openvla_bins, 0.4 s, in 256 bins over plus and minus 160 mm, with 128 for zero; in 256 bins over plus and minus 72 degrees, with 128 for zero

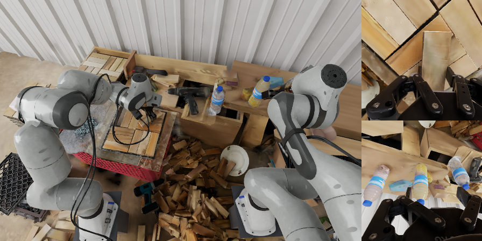R 400 -100 875, 0 5 100, -100 3 0, 87. L -183 -20 1238, 2 52 85, -59 -69 43, 48. Camera 1104, -2 -52 -86

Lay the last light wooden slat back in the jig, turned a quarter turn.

128 128 128 128 128 128 255 89 121 132 128 119 112 23
